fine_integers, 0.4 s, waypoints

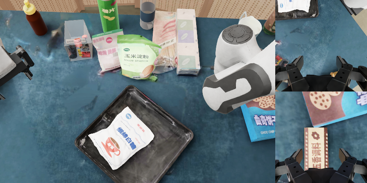R 419 -295 38, -2 -21 -98, -99 10 0, 78. L 300 308 282, -1 1 -100, -74 68 1, 70. Camera 41 -11 853, 41 2 -91, 5 -100 0
41864,-29482,3845,19907,-22109,2101,7753,29991,30772,28217,12644,-28731,-131,7039

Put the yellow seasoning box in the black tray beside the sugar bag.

42923,-29765,2649,19903,-22112,2097,6801,29991,30772,28217,12634,-28719,-145,7001
